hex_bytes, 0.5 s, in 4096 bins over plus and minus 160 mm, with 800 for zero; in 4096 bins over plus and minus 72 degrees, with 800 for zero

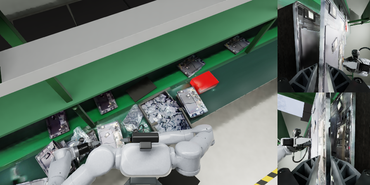R -138 1157 240, -95 31 4, 32 93 19, 15. L -295 1160 223, 80 41 43, 43 -90 7, 14. Camera 1292, -1 88 48, 100 1 0

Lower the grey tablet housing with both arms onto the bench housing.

7C88EE85A6D5828741DDD7E271886B80182F85CDA8
